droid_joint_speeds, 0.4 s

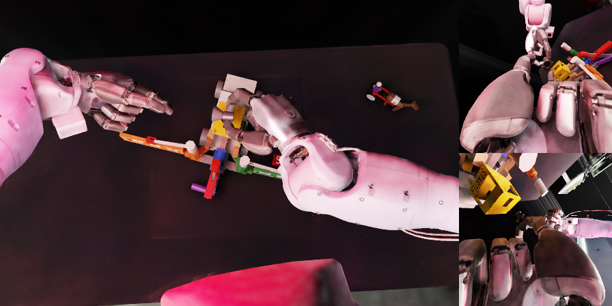R joints 82 -47 -10 112 -79 -32 -38, 465 0 207, 29 67 -68, -94 32 -10, 15, tips -48 -77 197, -45 -99 196, -28 -75 101, -8 -76 93, 11 -84 84. L joints 111 -32 -51 59 29 54 -23, 474 120 251, -55 -84 -3, 23 -11 -97, 47, tips -52 67 197, -50 124 197, -28 79 97, -7 80 91, 12 87 82. Camera 240 24 946, 20 -2 -98, -11 -99 0

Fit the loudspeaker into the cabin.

[0.03, 0.02, -0.12, -0.03, 0.14, -0.22, 0.07, 1.00, 0.000, 0.000, 0.000, 0.000, 0.000, 0.000, 0.000, 0.000, 0.000, 0.000, 0.000, 0.000, 0.000, 0.000, 0.000, 0.00, 0.00, 0.00, 0.00, 0.00, 0.00, 0.00, 0.50, 0.000, 0.000, 0.000, 0.000, 0.000, 0.000, 0.000, 0.000, 0.000, 0.000, 0.000, 0.000, 0.000, 0.000, 0.000]
